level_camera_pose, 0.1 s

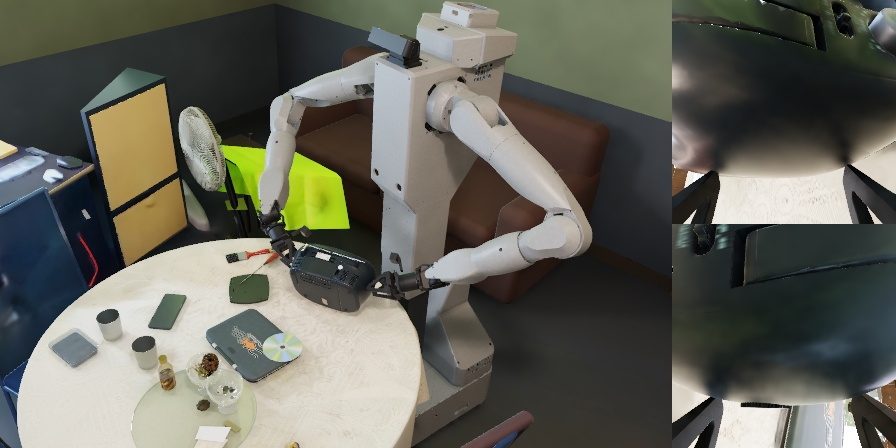R -146 1245 1580, 42 40 -82, -20 -84 -51, 78. L 119 1252 1456, -94 33 5, 30 79 53, 75. Camera 1364, 0 56 83, 100 0 0
R463811645542540418480416449078 L530813614406533505530579553075

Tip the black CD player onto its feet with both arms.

R470806643548538421474420446076 L524805616405529512530575559075
